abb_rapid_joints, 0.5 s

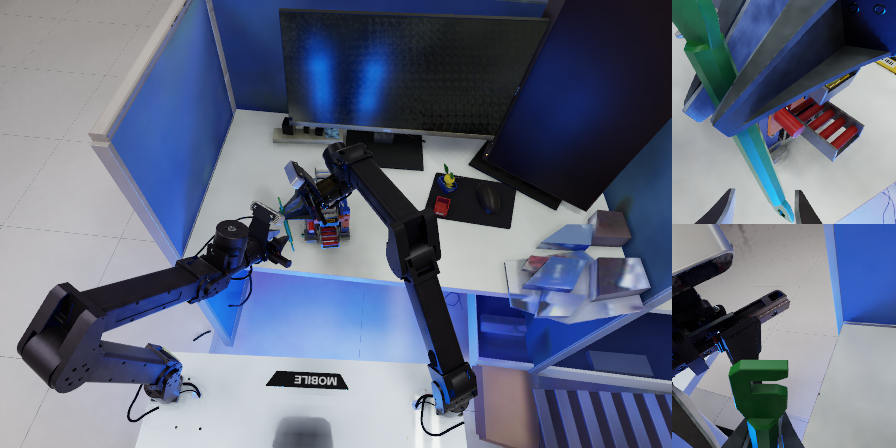R joints 28 139 130 -72 -74 -66, 358 78 185, -42 86 -30, 90 34 -27, 10. L joints -34 75 33 16 2 -2, 325 85 147, 72 -51 -47, -55 -83 6, 27. Camera -171 -44 946, 56 0 -83, 4 -100 3
T_ROB_R: MoveAbsJ [27.7,139.2,130.1,-71.7,-73.9,-66.2], vmax, fine, tool0;
T_ROB_R: g_MoveTo 10.2;
T_ROB_L: MoveAbsJ [-33.6,74.8,33.2,15.9,2.4,-1.7], vmax, fine, tool0;
T_ROB_L: g_MoveTo 26.8;

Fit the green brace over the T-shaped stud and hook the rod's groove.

T_ROB_R: g_MoveTo 0.0;
T_ROB_L: MoveAbsJ [-38.6,77.3,26.6,30.0,-8.0,-16.6], vmax, fine, tool0;
T_ROB_L: g_MoveTo 26.6;
